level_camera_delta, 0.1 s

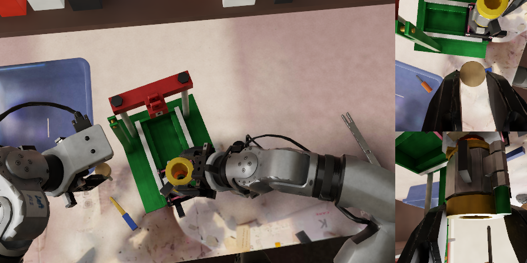R -28 762 144, -67 73 12, -19 -1 -98, 50. L -153 674 129, 44 88 20, 46 -3 -89, 24. Camera 899, 0 96 27, 100 0 0

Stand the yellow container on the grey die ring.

R499502501500500500459 L500500500500500500476
